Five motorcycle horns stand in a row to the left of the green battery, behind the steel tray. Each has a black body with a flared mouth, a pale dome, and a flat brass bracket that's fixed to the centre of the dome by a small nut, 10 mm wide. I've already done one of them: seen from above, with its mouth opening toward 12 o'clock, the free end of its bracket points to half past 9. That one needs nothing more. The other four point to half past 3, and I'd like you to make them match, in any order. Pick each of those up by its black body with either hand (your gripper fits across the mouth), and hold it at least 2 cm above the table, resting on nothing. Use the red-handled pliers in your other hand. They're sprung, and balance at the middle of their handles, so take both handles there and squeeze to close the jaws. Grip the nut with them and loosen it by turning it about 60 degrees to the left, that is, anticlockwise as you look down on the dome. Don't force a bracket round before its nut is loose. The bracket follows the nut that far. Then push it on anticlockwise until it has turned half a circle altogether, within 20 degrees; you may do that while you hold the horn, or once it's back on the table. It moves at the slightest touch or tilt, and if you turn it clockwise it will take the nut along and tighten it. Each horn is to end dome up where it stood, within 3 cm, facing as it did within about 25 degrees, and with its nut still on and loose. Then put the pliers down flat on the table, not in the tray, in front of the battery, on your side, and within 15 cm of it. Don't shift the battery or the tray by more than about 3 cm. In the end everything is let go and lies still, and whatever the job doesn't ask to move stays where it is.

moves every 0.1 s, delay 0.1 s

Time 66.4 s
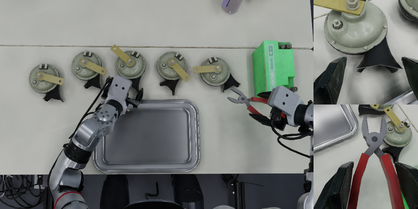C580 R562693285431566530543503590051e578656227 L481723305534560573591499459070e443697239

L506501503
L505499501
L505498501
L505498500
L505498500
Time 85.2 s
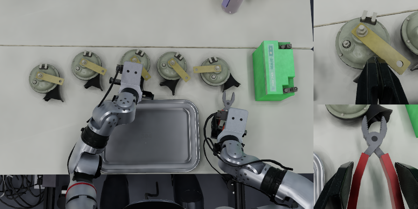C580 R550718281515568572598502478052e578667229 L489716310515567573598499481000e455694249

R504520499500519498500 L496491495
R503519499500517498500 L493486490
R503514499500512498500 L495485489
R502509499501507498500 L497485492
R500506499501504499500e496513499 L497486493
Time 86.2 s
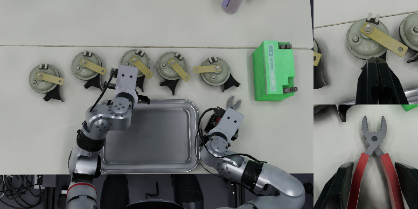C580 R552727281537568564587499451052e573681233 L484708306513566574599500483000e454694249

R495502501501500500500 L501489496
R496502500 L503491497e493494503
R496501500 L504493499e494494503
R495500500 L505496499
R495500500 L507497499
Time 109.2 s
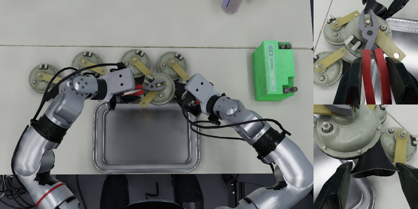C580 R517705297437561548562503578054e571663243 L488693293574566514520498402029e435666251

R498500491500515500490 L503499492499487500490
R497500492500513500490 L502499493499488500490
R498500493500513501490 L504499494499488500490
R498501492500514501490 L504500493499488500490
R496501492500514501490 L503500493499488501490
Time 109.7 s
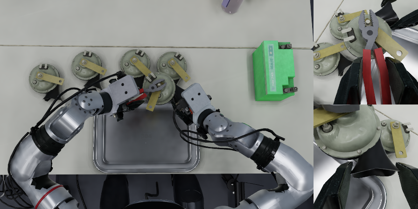C580 R516705293451561562580502560054e572665242 L489693290569566530542498409028e433668249

R495501492500515500490 L503500493499487500490
R495501492500515500490 L503501493499487500490
R497501493500510501490e496514503 L502501493499492500490
R498501496500504501490e498510500 L501501495499497501490
R499500498 L501501497
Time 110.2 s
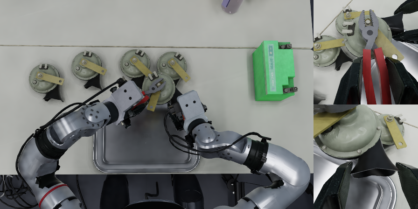C580 R515705290464561571590503543054e571668244 L491692288562566541557498418028e434672249

L501502498
L501502498
L501502498
L501501498
L501501498
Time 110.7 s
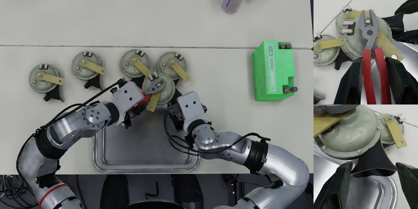C580 R515704290465561571590503543054e571669243 L491692287562567542557498418028e435673249

hold
hold
L501501499500501500521
L501501499500501500521
L500501499500500500515
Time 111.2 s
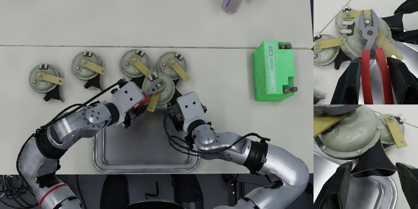C580 R515704290464560571590503543054e571669243 L491692287562567541557498418041e435673249

L499500501
hold
hold
hold
L498495501500502500507
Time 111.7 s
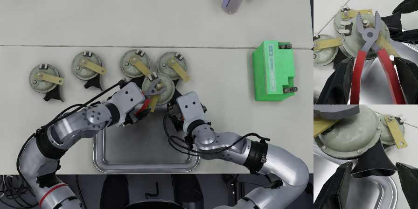C580 R515704290464560571590503543054e571669243 L491693287562567541557498418051e434672249

L496490501500504500500
L492485501500508500500
L486485502500510501500
R512500504499502499490 L483491506502507501500e487482490
R523500509499504499490 L485498506502503501500
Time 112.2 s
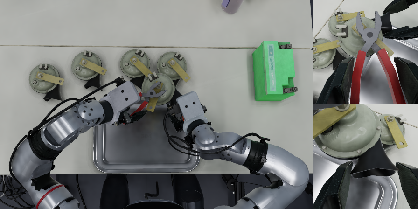C580 R515704290464560571590503543054e571669243 L489688286567567532546496411051e432668248

R535500513499506499490 L489502504501501500500
R540501514499506499490 L490501504
R537500514500505498490 L488502504501500500500
R537499515500505498490 L487502504
R539499515499506499490 L486502504501500501500
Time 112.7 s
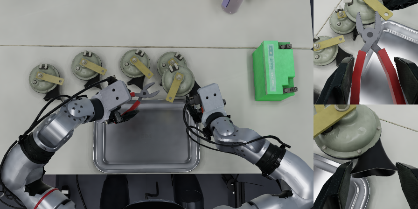C580 R530704296470561573593502536054e575664237 L484689286569566529542495409051e429665244

R542499515499507499490e505498489 L485502505
R543499516500507499490e504500491 L484502505501500501500
R542498516500507498490 L482503505501501500500
R539495517501506498490 L482503504
R538504514500506498490 L479504505502501500500
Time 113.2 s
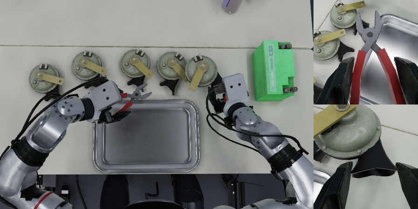C580 R544705301476563574596502529054e576663234 L479690285570566526540495408051e426664241

R535512512501506498490 L477504504502502501500
R525523508501505499490 L476504505
R514529504500503499490 L479503504501501501500
R507521502 L485502504
R505516502 L487501504
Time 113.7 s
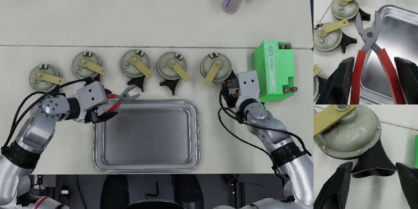C580 R554713305481564575597501524054e576666234 L472691285572566523535494407051e424664237

R505515502 L488501503501499501500
R505515501 L488501503
R505512500 L490501504
R505508501 L491501504
R504507500 L490501504501499501500
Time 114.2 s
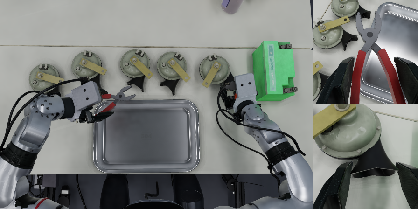C580 R555720305482563575597500523054e576670234 L469692285572566522534494406051e423664236

R504508500 L490502503
R504509500e499509498 L489502503
R503509500 L489501503
R504505501 L490501503
R505501501 L492500504
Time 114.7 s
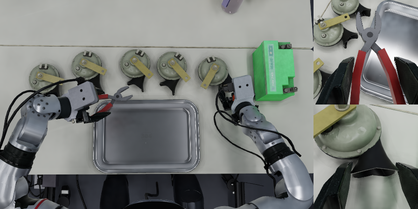C580 R554723306482563576597500523054e575674234 L467692285573565521533494406051e423664235

R505501499 L494500503
R504501499 L494500503
R504501499 L495500503
R504501499 L495500503
R504501499 L496500503
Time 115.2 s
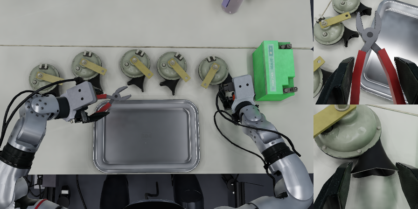C580 R554723306482563576597500523054e575674234 L467692286572566522534494406051e423664235

R503501499 L497500502
R503501499 L498500501
R502501499
R501501499
R501501499
R501501499
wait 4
R500501499500500500518
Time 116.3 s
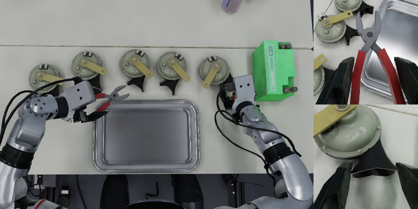C580 R555723306482563576597500523054e575674234 L466693286571566523535495406051e423664235

R500501499500500500518
R499501499500500500514
R497500500
R497500500
R498500500
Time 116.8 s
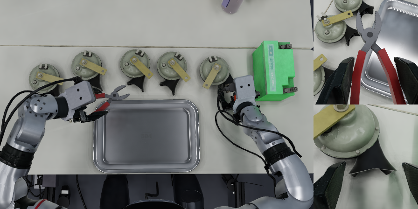C580 R556724306483563576598499522070e575673234 L466693286571566523535495406051e423664235

hold
R500486495
R501472490
R496459495497501502500
R488454503495503504500
R481469511495503503500
R481489512495503501500
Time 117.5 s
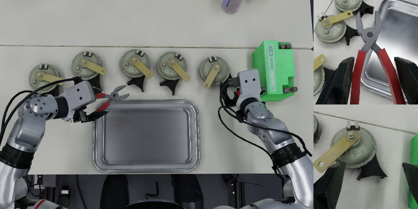C580 R553706307484563576598501521070e575667236 L466693286571566523535495406051e423664235

R478503518494504500460
R477505522494505499460
R486505514495504499460e483514522
R487505514496504499464e480513521
R482502520497504499476
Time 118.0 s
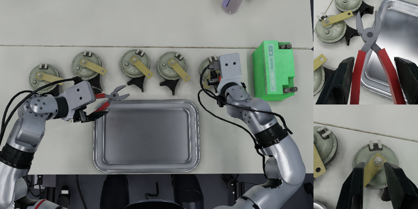C580 R542708313485568572598503518015e568670246 L466693286571566523535495406051e423664235

R486498518498503498495
R490499515498503497500
R488502514497503497500
R487502511498501498500
R499501506
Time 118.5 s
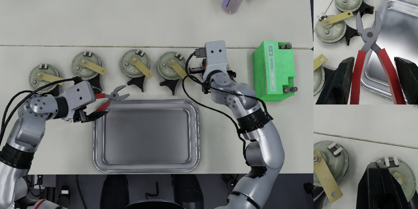C580 R534708320487570570599504514000e560672253 L466693286571566523535495406051e423664235

R502510501
R499518501
R498521497
R497519492
R497510483e508517488
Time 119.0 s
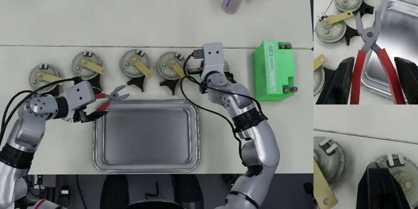C580 R534715319490572569599503512000e559675253 L466693286571566523535495406051e423664235

R500501477e513516483
R506494476
R510490478
R514493481
R517495485
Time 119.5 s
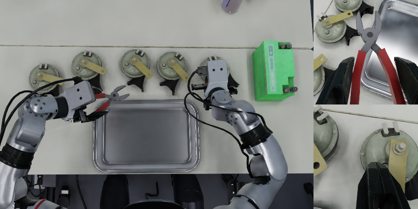C580 R539717310491572569599500512000e565680246 L466693286571566523535495406051e423664235

R521496493
R523497499
R524498507e504497496
R527499512e500497501
R523500516
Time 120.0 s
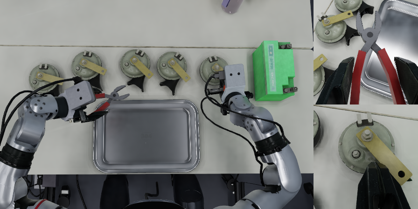C580 R550716309489571570599503513000e570677241 L466693286571566523535495406051e423664235

R519500518
R512500513
R506504504
R501496491
R499488483
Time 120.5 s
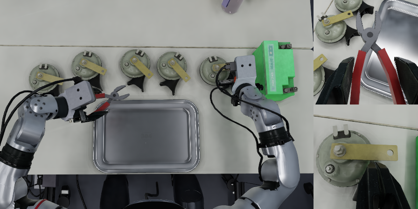C580 R555716313490571570599502512000e570675242 L466693286571566523535495406051e423664235

R497477477
R496467479
R495476486
R495490493
R496499498
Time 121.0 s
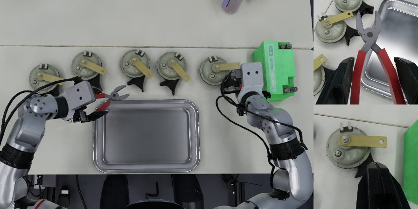C580 R555707305490571570599502513000e574672237 L466693286571566523535495406051e423664235

hold
hold
R503497487501499501540 L512502500500498500500
R507494476503498501540 L525505499500496500500
R509491468505497501540 L537506496499494500500
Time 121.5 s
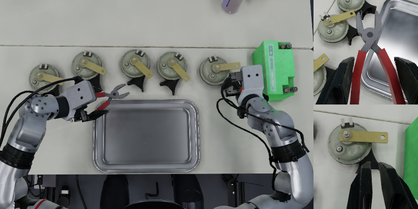C580 R557707302490572569599501513021e575671234 L467693287570566525537496407051e423664236

R505486468507496503540 L542506495499493500500
R504483470508496503533e508482458 L541506495499493500500
R507481476510495503518e504495461 L540507494499493501500
R514476483512495503505 L539506495499492501500
R524475486513496500500 L540506494499492501500
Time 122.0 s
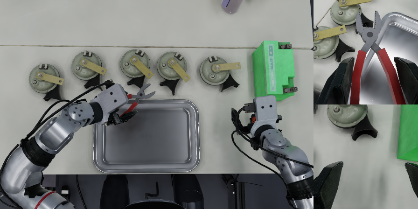C580 R563707285485569570599505516077e580665215 L485697286567566533548496412051e428670243

R518481493509498498500 L525504495499495501500
R524489493507498497500 L525504495500495501500
R529495491505497498500 L530505497500494501500
R540499486505498499500 L542506493499494500500
R529498492504500499500 L525505496499496502500
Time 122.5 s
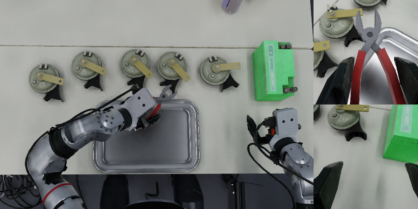C580 R572702280480560577597505522077e580669204 L500699285563566540557496418051e439677251

R524498494503500499500 L526507495499496502500
R521500494503499499500 L531507496500494501500
R527502492 L543508493499494500500
R520502494 L527506496499495501500
R512502496 L527507496499495501500
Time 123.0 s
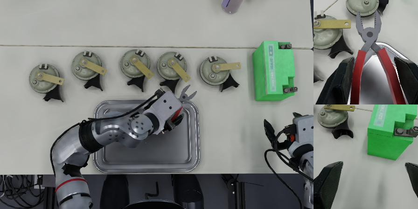C580 R582701278479556580597504523077e579670201 L513701284558567546565496424051e451681255

R506502497 L532508496500494501500
R504503497 L543507493500494501500e545511500
R504503497 L526505497501496502500e533510497
R504503497 L525505499501495502500
R504502498 L528506501502493502500
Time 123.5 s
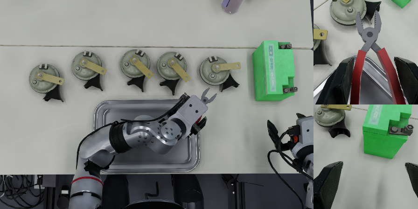C580 R583701278479556580597503523077e579669200 L527704282554568550571495430051e466684256

R503501499 L541507496501493501500
L526505498502495502500
L525508499502495502500
L531510498502495501500e531498488
L537511496502495501500e536495486
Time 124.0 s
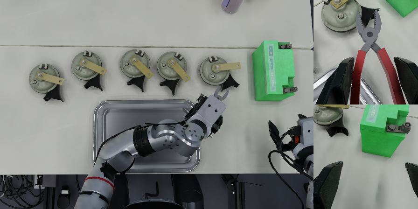C580 R584702277480556580597503522077e579669200 L539707282547569555579495438051e478684254

L529520499502496501500
L520525504503496501500
L517525502503499501500
L512522499503501501500
L507518499504502501500
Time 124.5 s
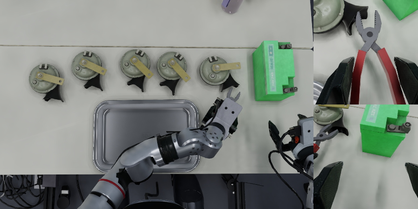C580 R584702277480556580597503522077e579669200 L549717283542570557583494445051e488684249

L507515497504503501500
L507514495503504501500
L506511495502503501500
L506507495502503500500
L506506494502504501500
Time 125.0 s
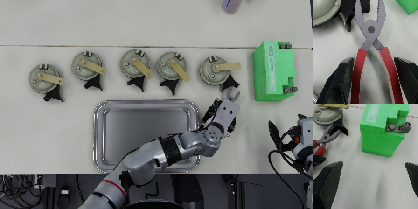C580 R584702277480556580597503522077e579669200 L550724284542569559584495446051e490685247

L506506494502504501500
L506507493502504501500
L506508493502503501500
L505508492501504501500
L503507492501504502500
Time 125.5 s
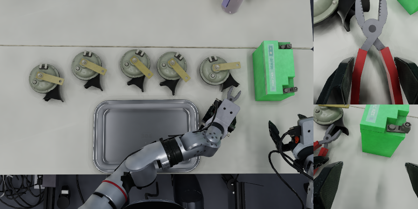C580 R584702277480556580597503522077e579669200 L551725285543568560584495446051e491685246

L502507491500504503500
L501507492500504503500
L501507492500504503500
L501507491500504503500
L501507492500503503500
L501507491500503503500
L501507492500503503500
L501507491500504503500
L501507491500504503500
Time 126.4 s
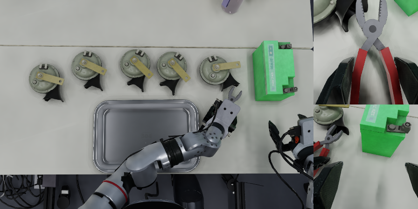C580 R584702277480556580597503522077e579669200 L551725285544567560584494446051e491685246

L501507491500504503500
L501507491500504503500
L501507491500504503500
R496501501 L501507491500503503527
R493501501 L501507491500503504527
R489502502 L501494493500503503514
R487502502 L504476495501503500500
R485503503499500501500 L498464495501503499500
